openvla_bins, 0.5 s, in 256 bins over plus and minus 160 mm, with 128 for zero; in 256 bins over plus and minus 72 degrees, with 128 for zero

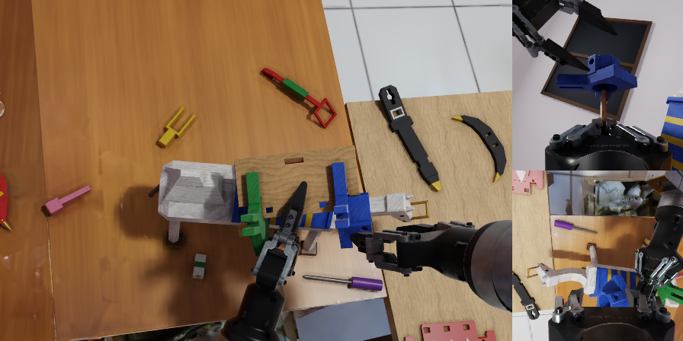R 139 73 665, -37 -3 93, -93 9 -36, 61. L 55 23 693, 33 -94 -3, 19 3 98, 6. Camera 872, 14 -34 -93

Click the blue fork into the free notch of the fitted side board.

134 129 122 129 124 126 155 128 128 127 129 128 128 0
